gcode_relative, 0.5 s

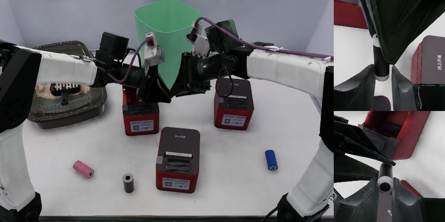R 337 -42 179, 42 67 -61, 42 -74 -53, 18. L 341 -19 159, 2 -95 -30, -100 -2 1, 18. Camera -243 3 699, 69 -2 -72, -1 -100 2

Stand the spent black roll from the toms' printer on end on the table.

T1 G91 G1 X-0.3 Y-0.4 Z0.1 A-0.4 B0.4 C0.0 S0.0
T2 G91 G1 X0.0 Y0.1 Z0.8 A0.1 B0.2 C-0.5 S42.1
